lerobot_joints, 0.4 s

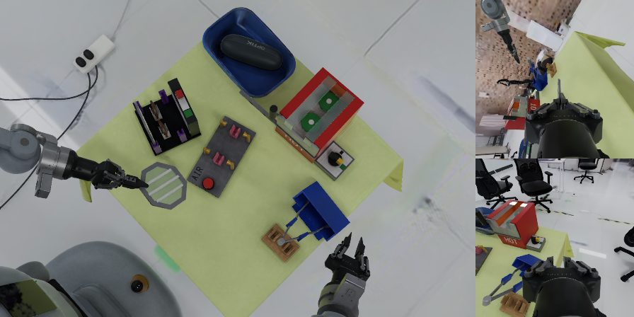R joints 21 19 -76 96 89 -24 4, 619 -336 192, 70 25 -67, 34 -94 -1, 22. L joints 30 -10 60 -121 19 -2 -10, 361 93 117, 50 -76 -42, -52 13 -85, 5. Camera 361 -228 1448, 15 16 -98, 72 -69 0
{"right_j1.pos": 20.8, "right_j2.pos": 18.9, "right_j3.pos": -76.3, "right_j4.pos": 95.9, "right_j5.pos": 89.3, "right_j6.pos": -23.8, "right_j7.pos": 4.1, "right_grip.pos": 21, "left_j1.pos": 30.4, "left_j2.pos": -10.2, "left_j3.pos": 59.5, "left_j4.pos": -121.0, "left_j5.pos": 18.7, "left_j6.pos": -2.3, "left_j7.pos": -10.1, "left_grip.pos": 5}

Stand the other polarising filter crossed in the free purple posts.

{"right_j1.pos": 20.8, "right_j2.pos": 18.9, "right_j3.pos": -76.3, "right_j4.pos": 95.9, "right_j5.pos": 89.3, "right_j6.pos": -23.8, "right_j7.pos": 4.1, "right_grip.pos": 22, "left_j1.pos": 15.1, "left_j2.pos": -8.2, "left_j3.pos": 48.2, "left_j4.pos": -116.5, "left_j5.pos": -9.2, "left_j6.pos": -11.4, "left_j7.pos": 25.6, "left_grip.pos": 0}
